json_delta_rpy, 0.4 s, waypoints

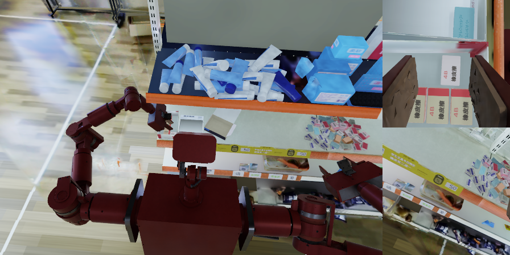R 180 -479 337, 77 1 -64, 31 -88 36, 74. L 470 133 81, 3 -54 -84, -100 -6 0, 29. Camera -167 -1 1029, 55 2 -83, 7 -100 2

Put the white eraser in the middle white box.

{"right": {"position": {"x": -0.1, "y": 0.0, "z": 0.2}, "rotation": {"roll": 0.0, "pitch": -0.1, "yaw": 0.0}}, "left": {"position": {"x": -2.8, "y": -9.1, "z": -33.9}, "rotation": {"roll": 0.6, "pitch": 2.3, "yaw": -2.7}, "grip": 0.36}}
